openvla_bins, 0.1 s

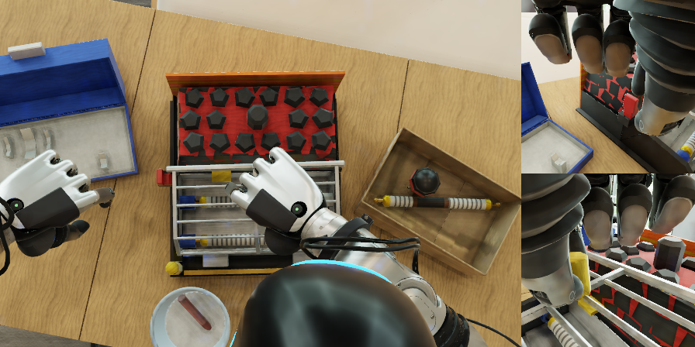R -6 35 726, -23 8 97, 68 72 10, 16, tips -10 -91 134, -11 -119 136, 0 -89 87, 13 -92 84, 29 -94 79. L -183 44 697, 26 23 94, 65 -76 1, 22, tips -7 86 142, -8 121 144, 3 86 87, 16 91 87, 32 92 84. Camera 879, 3 -16 -99

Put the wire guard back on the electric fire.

128 129 131 128 128 128 0 128 128 128 128 128 128 128 128 128 128 128 128 128 128 128 128 128 128 128 128 128 58 128 129 128 128 128 128 128 128 128 128 128 128 128 128 128
